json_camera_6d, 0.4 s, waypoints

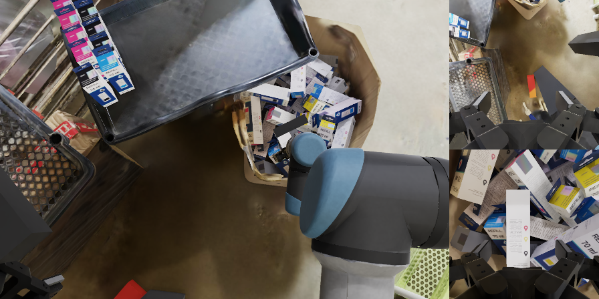R 214 -6 1096, 8 -2 100, 89 -44 -8, 85. L -194 94 348, 0 19 98, 67 73 -14, 85. Camera 964, 0 -19 -98
{"right": {"position": [0.214, -0.006, 1.096], "rotation": [-0.440, -0.898, 0.021, 0.894, -0.440, -0.082], "gripper": 0.085}, "left": {"position": [-0.194, 0.094, 0.348], "rotation": [0.741, -0.659, 0.130, 0.671, 0.728, -0.141], "gripper": 0.085}}

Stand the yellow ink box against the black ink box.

{"right": {"position": [0.216, 0.015, 1.148], "rotation": [-0.440, -0.898, 0.023, 0.894, -0.440, -0.081], "gripper": 0.062}, "left": {"position": [-0.194, 0.094, 0.348], "rotation": [0.741, -0.659, 0.130, 0.671, 0.728, -0.141], "gripper": 0.085}}
